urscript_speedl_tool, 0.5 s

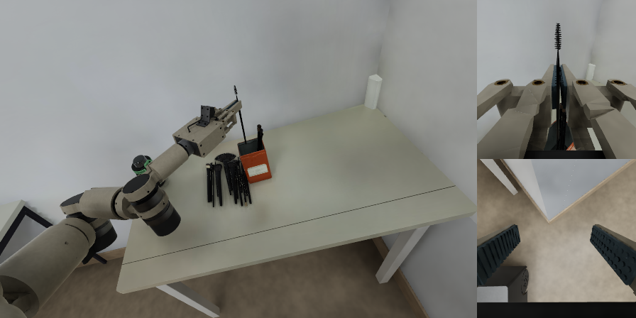R 472 827 -90, 22 91 34, 87 -2 -50, 76. L -90 321 505, 54 13 83, 84 2 -55, 4. Base. Head 32 50. Camera 624, -18 70 69, 97 25 0

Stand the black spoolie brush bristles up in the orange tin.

speedl(in_tool([0.000, 0.000, 0.000, 0.00, 0.00, 0.00]), a=5) # right
rq_move(0) # right
speedl(in_tool([-0.047, 0.002, 0.007, 0.00, 0.03, 0.00]), a=5) # left
rq_move(255) # left
set_base([0.000, 0.000, 0.002])
set_head([0.00, 0.00])
